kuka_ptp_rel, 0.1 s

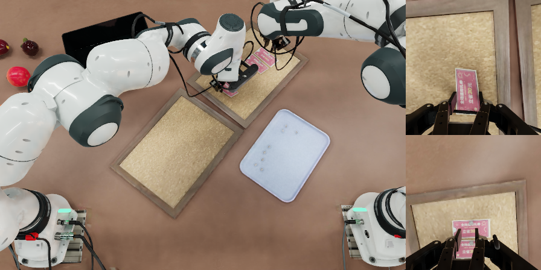R joints 32 41 -9 -94 8 135 69, 619 -232 58, 0 0 -100, -74 -67 0, 29. L joints -51 58 0 -69 1 127 85, 477 -57 16, -1 0 -100, -68 73 0, 44. Camera -91 12 1038, 34 1 -94, 0 -100 -1

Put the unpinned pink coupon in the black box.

R: GRIP(28.8)
L: PTP_REL {A1 0.04, A2 -0.85, A3 -0.02, A4 -0.43, A5 0.02, A6 -0.42, A7 0.03}
L: GRIP(4.3)
